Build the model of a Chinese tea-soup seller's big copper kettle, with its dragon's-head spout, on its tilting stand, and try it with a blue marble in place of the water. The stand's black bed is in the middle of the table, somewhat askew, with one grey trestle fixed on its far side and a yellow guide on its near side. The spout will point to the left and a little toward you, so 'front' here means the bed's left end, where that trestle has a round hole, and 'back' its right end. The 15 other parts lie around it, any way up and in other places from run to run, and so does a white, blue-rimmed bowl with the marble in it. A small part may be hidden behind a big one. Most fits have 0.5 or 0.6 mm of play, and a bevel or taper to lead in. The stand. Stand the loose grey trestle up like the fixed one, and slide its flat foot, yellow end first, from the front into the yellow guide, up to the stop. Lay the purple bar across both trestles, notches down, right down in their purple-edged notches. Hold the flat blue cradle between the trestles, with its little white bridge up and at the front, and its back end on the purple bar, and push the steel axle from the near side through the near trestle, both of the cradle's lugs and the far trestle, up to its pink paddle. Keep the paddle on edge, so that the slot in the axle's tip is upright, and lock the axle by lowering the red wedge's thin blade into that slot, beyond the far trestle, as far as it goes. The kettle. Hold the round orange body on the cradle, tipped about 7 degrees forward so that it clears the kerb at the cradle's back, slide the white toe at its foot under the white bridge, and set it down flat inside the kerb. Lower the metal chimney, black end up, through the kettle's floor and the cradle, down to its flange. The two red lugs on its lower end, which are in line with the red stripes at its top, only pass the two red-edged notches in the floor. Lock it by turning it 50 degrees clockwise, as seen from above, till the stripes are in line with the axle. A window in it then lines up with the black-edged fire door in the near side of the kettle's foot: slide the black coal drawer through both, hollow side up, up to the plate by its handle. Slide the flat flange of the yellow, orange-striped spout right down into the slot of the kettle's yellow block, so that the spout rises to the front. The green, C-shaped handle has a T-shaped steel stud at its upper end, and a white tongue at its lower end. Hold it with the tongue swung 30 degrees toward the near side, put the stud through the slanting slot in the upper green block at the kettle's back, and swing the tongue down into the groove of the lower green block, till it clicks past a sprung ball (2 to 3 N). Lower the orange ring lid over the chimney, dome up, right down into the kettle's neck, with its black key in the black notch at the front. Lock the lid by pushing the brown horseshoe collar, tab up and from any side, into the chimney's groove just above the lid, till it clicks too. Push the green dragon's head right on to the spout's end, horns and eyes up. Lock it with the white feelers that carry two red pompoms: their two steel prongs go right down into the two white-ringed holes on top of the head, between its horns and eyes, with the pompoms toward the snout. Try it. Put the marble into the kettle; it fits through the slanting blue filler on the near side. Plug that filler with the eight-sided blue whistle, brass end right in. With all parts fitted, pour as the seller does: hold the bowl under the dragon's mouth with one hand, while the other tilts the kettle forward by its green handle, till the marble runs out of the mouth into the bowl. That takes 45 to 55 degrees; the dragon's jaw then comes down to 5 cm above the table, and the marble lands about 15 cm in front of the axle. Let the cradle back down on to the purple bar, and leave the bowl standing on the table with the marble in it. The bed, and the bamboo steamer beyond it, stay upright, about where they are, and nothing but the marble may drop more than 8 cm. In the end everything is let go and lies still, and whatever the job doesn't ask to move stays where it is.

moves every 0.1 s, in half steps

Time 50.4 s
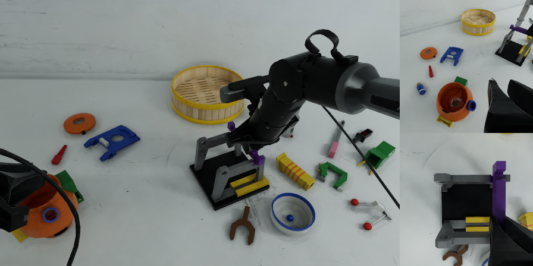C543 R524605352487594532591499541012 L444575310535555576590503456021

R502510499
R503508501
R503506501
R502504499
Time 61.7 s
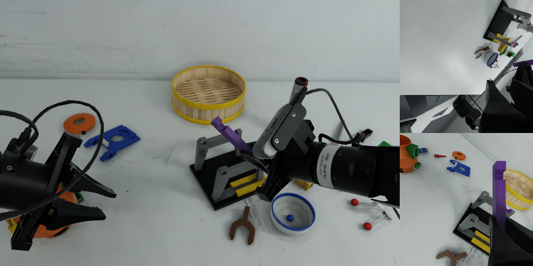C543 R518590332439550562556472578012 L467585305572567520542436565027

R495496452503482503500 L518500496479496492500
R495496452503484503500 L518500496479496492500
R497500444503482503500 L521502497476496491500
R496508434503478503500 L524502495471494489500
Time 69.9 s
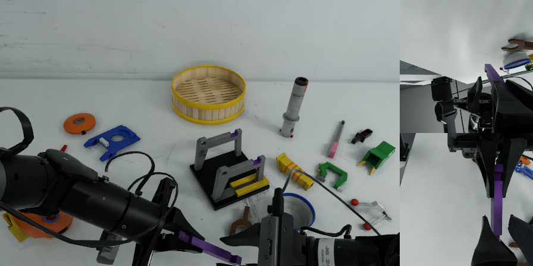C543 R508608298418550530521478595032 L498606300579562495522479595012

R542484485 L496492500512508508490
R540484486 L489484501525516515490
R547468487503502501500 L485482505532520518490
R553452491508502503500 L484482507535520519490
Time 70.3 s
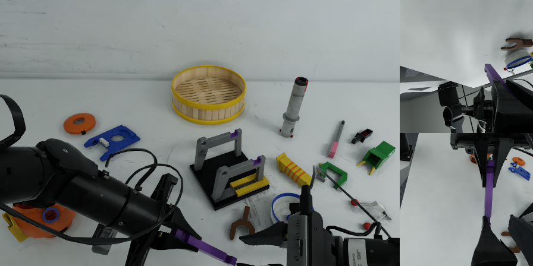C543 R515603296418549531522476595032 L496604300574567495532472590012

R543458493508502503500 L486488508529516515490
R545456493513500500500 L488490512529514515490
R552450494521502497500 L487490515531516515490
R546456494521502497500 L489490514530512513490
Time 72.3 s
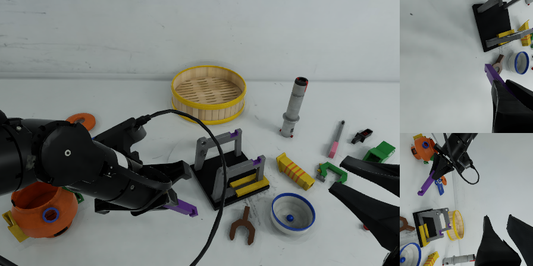C543 R535559297427506568514404523028 L487596315545583534587451504012

R527482549515514500500 L510456533548530513490
R517492532505508502500 L512456532548530513490
R511494519 L514454531549530511490
R508496514 L516452530549530511490
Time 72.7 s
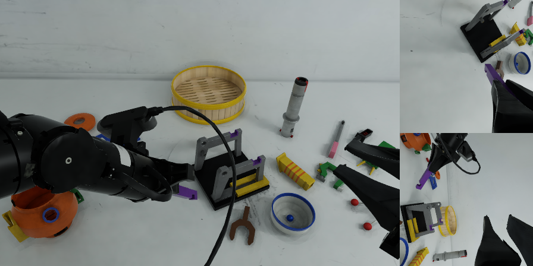C543 R537557301429503571513402518028 L488592319544579544590461480012

R508496512 L519450527547530511490
R508498512 L520450524548530513490
R507498510 L521452521545530512490
R503498507 L522452519541526508490
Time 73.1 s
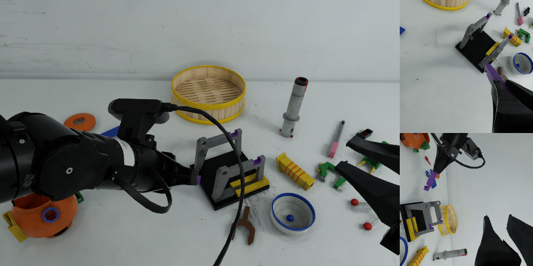C543 R538557302430503572514403518028 L489588322544573552588476459012

L521454517536524506490
L518462511527516501490
L518464510524514500490
L519462507524514500490
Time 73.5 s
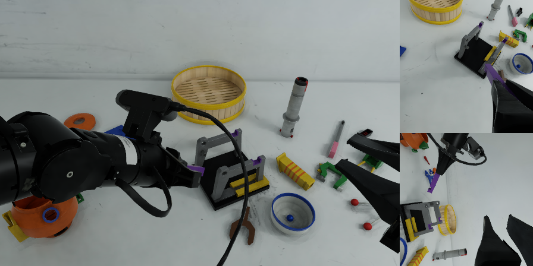C543 R538557302430503572515403518028 L491586323545570555585485450012

L519460509527516501490
L519458509528518503490
L517462508522514501490
L515468504516508497490
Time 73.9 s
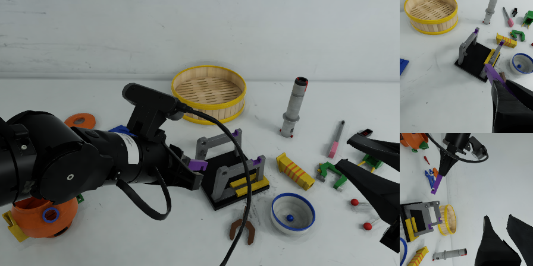C543 R538557302430503572515403518028 L492584324546567557582492443012

L512472503513506494490
L512472503512504492490
L511474504510504493490
L510474502510502493490
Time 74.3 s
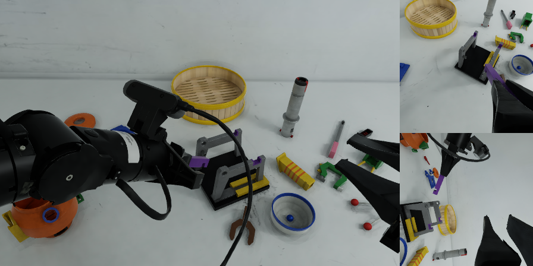C543 R538557302430503572515403518028 L492582325548565559581494442012

L509480500506502495490
L506488499
L503494501
hold
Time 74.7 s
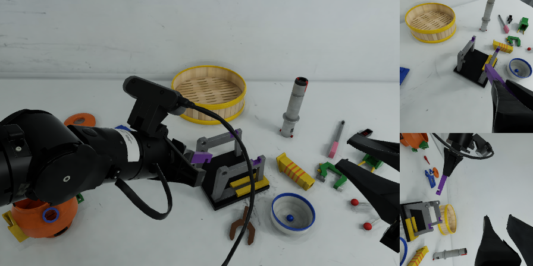C543 R538557303431503572515403518028 L493581325549563560580494441012

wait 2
L508488503513510505490
L515478504525518511490
L520472504533524515490
L521470503537528518490
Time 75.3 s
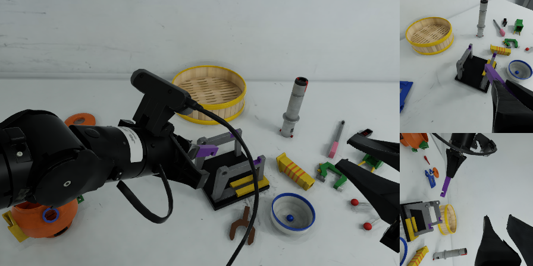C543 R538557303431503572515403518028 L496577325552558563574505433012

L523468503539528517490
L524468500539528517490
L526468499539528517490
L527470496537528518490
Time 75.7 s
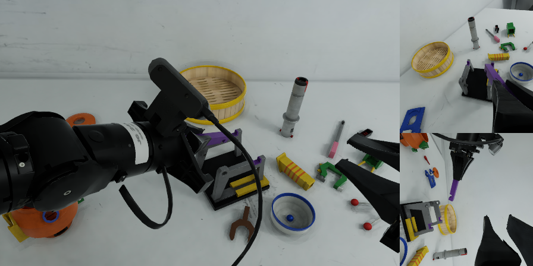C543 R538557303431503572515403518028 L500572325557549565562526426012

L528472494537528518490
L529470491539528517490
L528470489539528517490
L529470487539528517490
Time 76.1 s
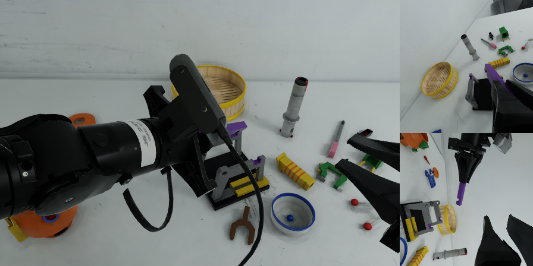C543 R538557303431503572515403518028 L505567324564542565546548425012

L530472484539528517490
L532472483538528516490
L531472481538528516490
L532474479538528516490
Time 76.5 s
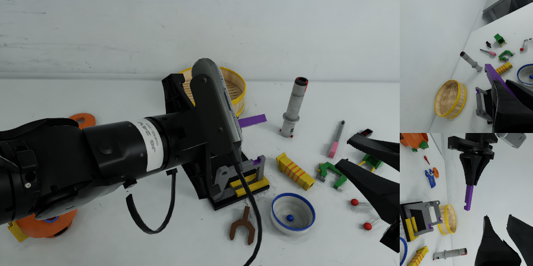C543 R538557303431503572515403518028 L510562321571534562529567431012

L531476477538528516490
L532478474538528516490
L531480472538528516490
L531482472538528516490
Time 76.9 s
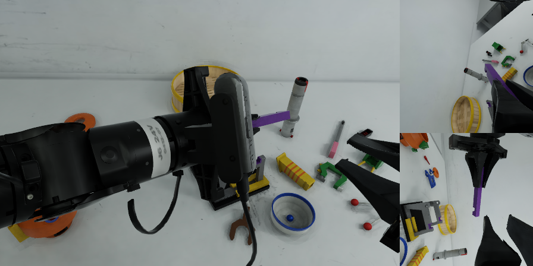C543 R538557303431503572515403518028 L515558317578527556512582444012

L531486471537528514490
L529488471534526513490
L521496479525518511490
L519500483520516511490
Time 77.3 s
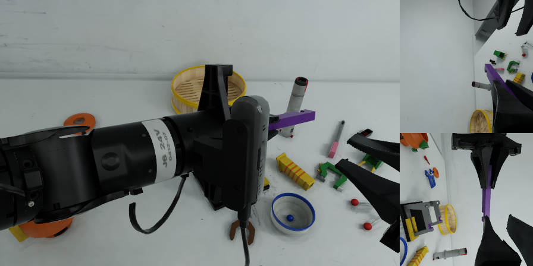C543 R538557303431503572515403518028 L520554312584521549500591460012

L516504486518514510490
L516504486515514509490
L515506489515512509490
L510510493510508507490
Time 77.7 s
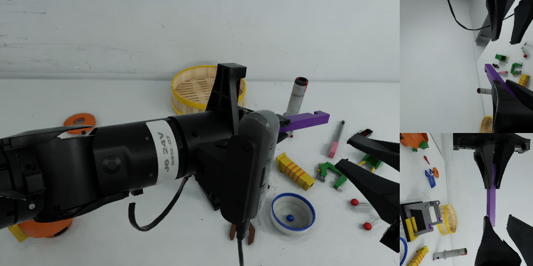C543 R538557303431503572515403518028 L522553309587520545494595470012

L511512495510510508490
L513512494514514511490
L515512493517516512490
L508512498510510508490
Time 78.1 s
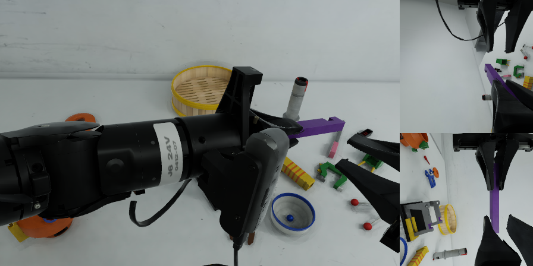C543 R538557303431503572515403518028 L524552306590520538487597480012

L502512505502502505490
L500514509
L499514512
L499514512
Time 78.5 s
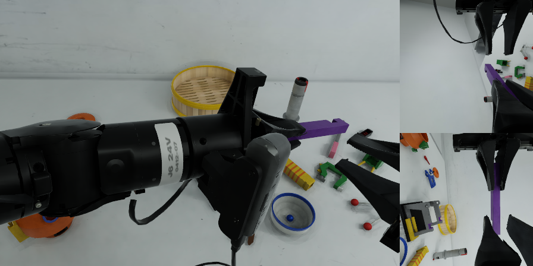C543 R538557303431503572515403518028 L525553306591520537486597482012

L498514514
L499512512
L498508510
L498504505
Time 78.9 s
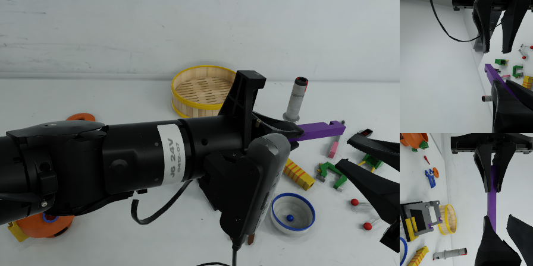C543 R538557303431503572515403518028 L525554307590521538486597480012

L497502503
hold
hold
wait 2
R482498515
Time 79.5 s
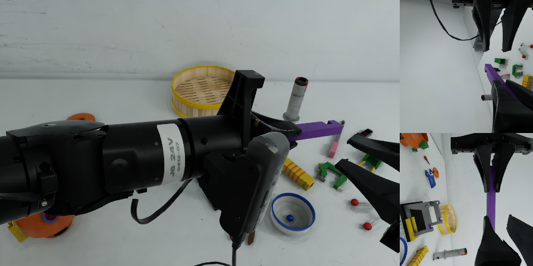C543 R537557303430503572515403519028 L524554307590521538486597480012

R470498527499498503500
R467498535
R478498528
R479496521
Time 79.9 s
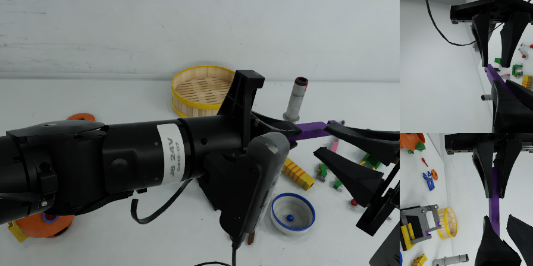C543 R533557308430502571517403520028 L524554307590521538486597480012

R481498517
R481500517
R484500514
R486498513
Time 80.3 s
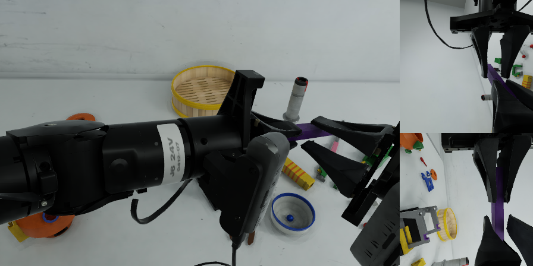C543 R530557310430503572517403520028 L524554307590521538486597480012

R490498507
R490498507
R488498508
R486498508
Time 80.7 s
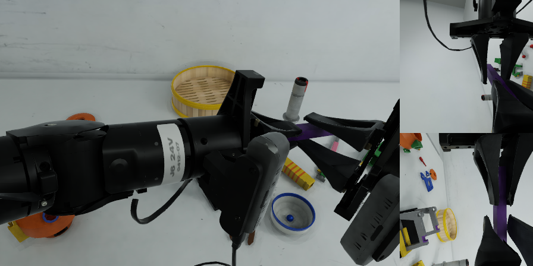C543 R529557312430503572517404520028 L524554307590521538486597480012

R491498504
R494496501
R497496499
R497498497
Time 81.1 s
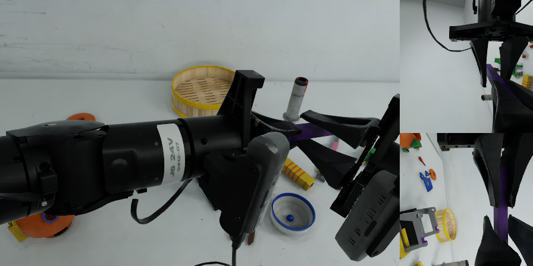C543 R528557313431503572517403520028 L524554307590521538486597480012

hold
R497498497
hold
hold
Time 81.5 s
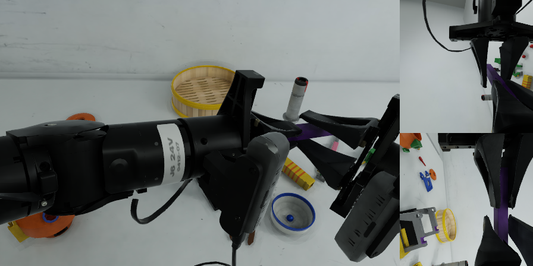C543 R528557313430503572516403519028 L524554307590521538486597480012

hold
hold
R500498500500498500472
R501498502500498500472
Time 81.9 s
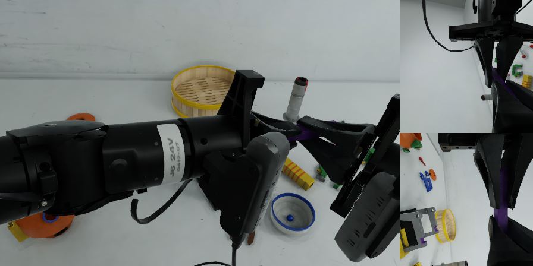C543 R528556313430503572516403519012 L524554307590521538486597480012

R500498500501498502487
R499498498501498502489
R499498498501500502489
R499498498501500502489
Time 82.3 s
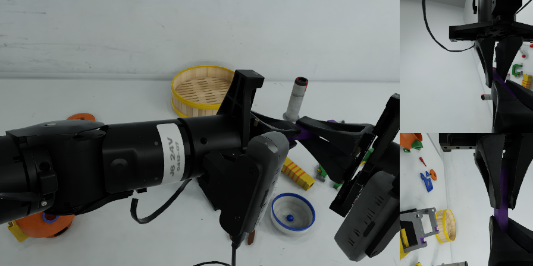C543 R528557313430503571516403519012 L524554307590521538486597480012

R499500498
L502500499500502500526
L504500498500502500526
L503500497499502498518
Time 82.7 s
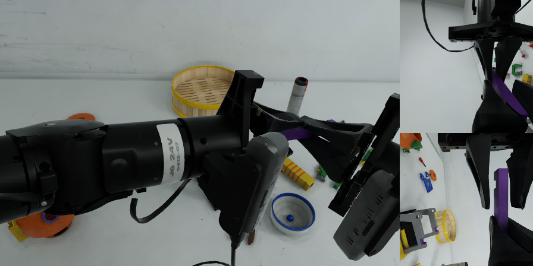C543 R527557313430502571516403519012 L524554307590522538485597480035

R502504499
R503504501 L489496494
L476494491
L462492484
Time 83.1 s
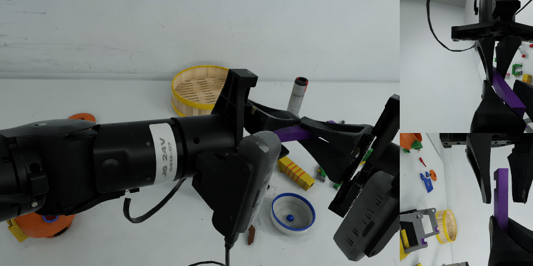C543 R527557313430502571517403520012 L522553307590521538486597480035

L455492479
R509500529492508502490 L454492477501500502500
R518498558483518506490 L456494476
R521494561483522506490 L466496483
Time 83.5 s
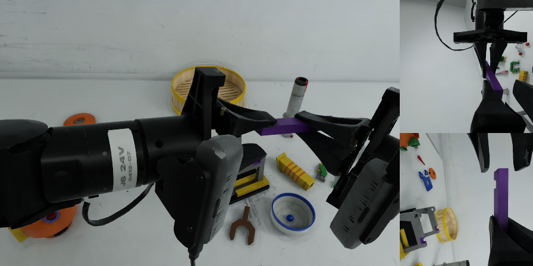C543 R528557317433505574518404523012 L515551304590521539486597481035

R527498573477528508490 L466496483
R528502582474530510490 L460496481
R521498561480522509490 L468498484
R521502561478524510490 L463494495496488495500
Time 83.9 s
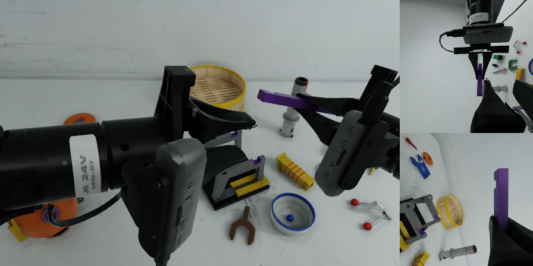C543 R533558329444512582526409532012 L509550301590520539486597481035

R522506567475526512490 L452490506491472491500
R525514574469530514490 L437490531489460485500
R525520574465532516490 L428490550486454484500
R516514550476522511490 L448496539489468490500
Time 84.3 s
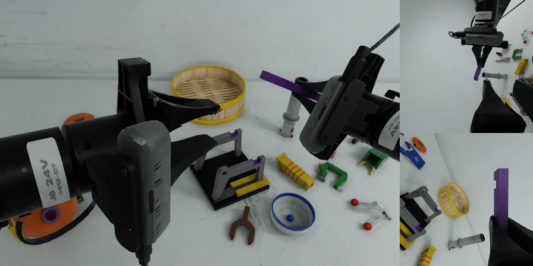C543 R536561339454521586536416540012 L501548304584516552496597476035

R514516544476522511490 L445500543489468490500
R512518545475522512490 L438504546486464489500
R508512536480518509490 L449506537490470492500
R510518535478520510490 L440510538488468492500
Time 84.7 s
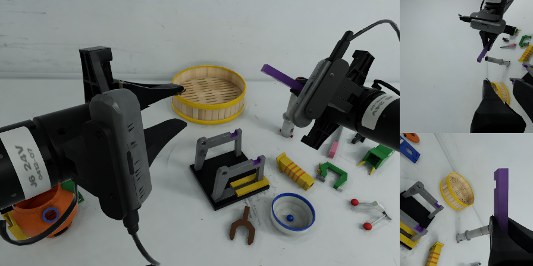C543 R538565347464532588548425546012 L491547312573515567508595470035

R509522538474522510490 L432514540486464493500
R505518531479516507490 L444514532489472494500
R502524528476518509490 L438518533486468493500
R501528530474520510490 L432522533483466492500
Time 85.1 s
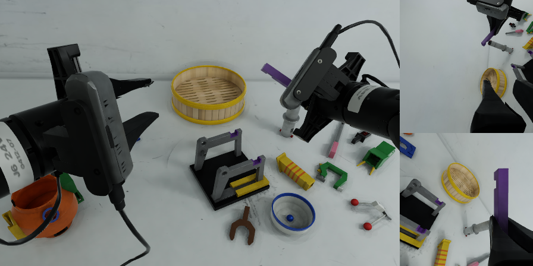C543 R539569352470541586555433550012 L483548316563517575515593466035

R500520524480518509490 L442520527486472493500
R498524521477520508490 L436526525483470492500
R499530522476522509490 L429530523481468491500
R499522518481518506490 L442526518483472492500
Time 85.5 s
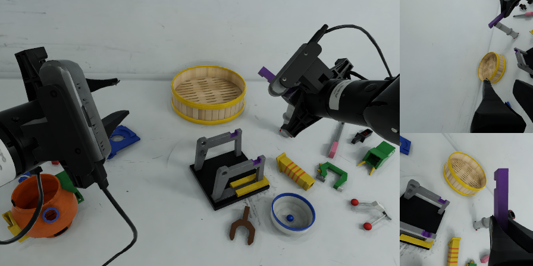C543 R539576357478553582565446553012 L471552322549522585527589462035

R499528516477518508490 L438532513481472491500
R494532516472520511490 L429536513478468490500
R494522511477516508490 L444530508481476491500
R489530505475516507490 L441536505479474492500
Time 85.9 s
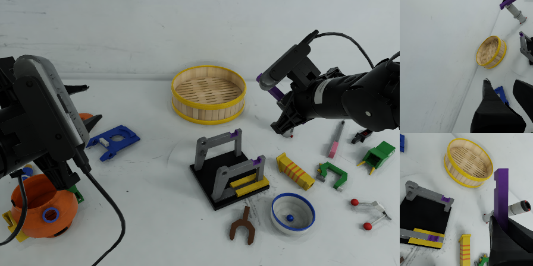C543 R539582359483563576574457552012 L462556324536528589538583459035

R485536505471518509490 L435544501473472490500
R488526503477514508490 L449536499479478492500
R484532499474516510490 L448542493476478491500
R478536495469518510490 L446546487474476486500
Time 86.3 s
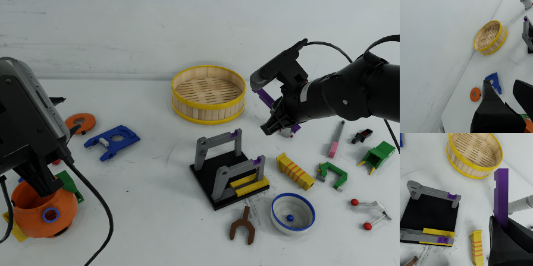C543 R537588360486571568579466551012 L454560324527536589546577455035

R471544489463520510490 L442554483468472482500
R467550485459520512490 L444560477466472478500
R463550477457518513490 L454560471465474476500
R460550474457518513490 L461558467466478474500
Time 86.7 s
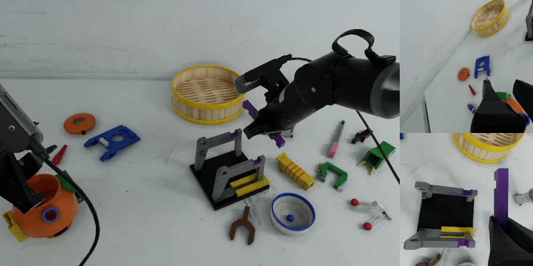C543 R531598358488585550587485547012 L443570320517550585565559452035

R457546469457516511490 L473550466469480470500
R458538466460514509490 L485542467471486471500
R467526471470510507490 L494532472478490475500
R480510481482506504490 L501528473480492472500
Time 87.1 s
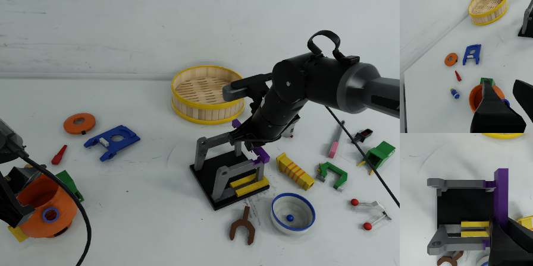C543 R525606354486593533591498542012 L439575316517559579577541452035

R491498491492502502490 L505526472481490467500
R496490495 L507518477487494475500
R498490496 L514510478489496470500
R498490496 L518504481491496467500
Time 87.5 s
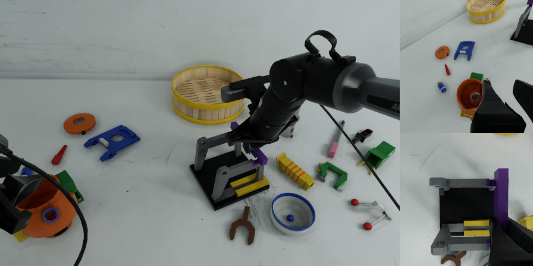C543 R525606353486594532591500541012 L440577313523561576586524455035

R498490496 L517504484494498472500
R499490498 L518498487495500476500
R499492498 L518494492499502478500
R499494498 L520492491498502477500
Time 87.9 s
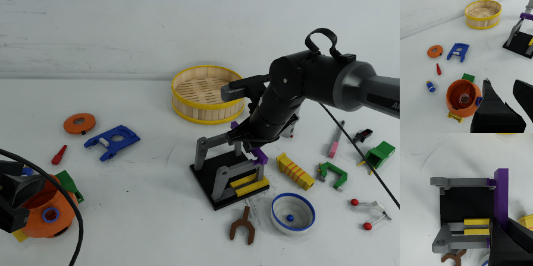C543 R525606353486594531591500541012 L442576311530558576589511456035

R500496500 L518490492501502478500
L516492493500502480500
L513498494499502489500
L511502495499504494500
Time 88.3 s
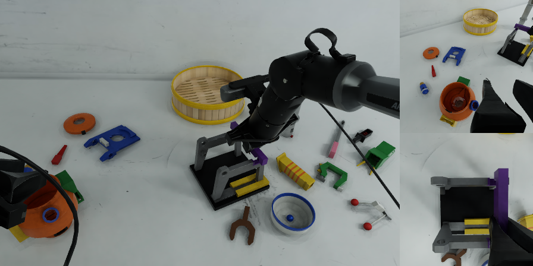C543 R525606353486594531591500542012 L443575311534555576590504457035

L509504496
L508504494
L506504495
L505504496
